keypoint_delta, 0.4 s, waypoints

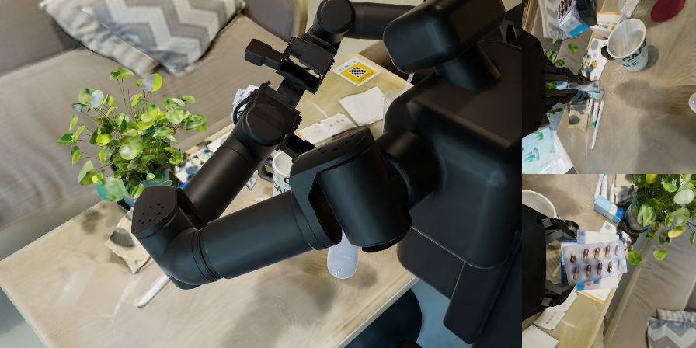R 36 1012 1170, -31 94 13, 37 0 93, 77. L -52 968 976, -37 89 25, -39 9 -91, 16. Camera 1164, 0 71 70, 100 0 0

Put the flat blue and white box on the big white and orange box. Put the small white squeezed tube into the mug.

R513534535499500520509501492 L559498525486485529479489501
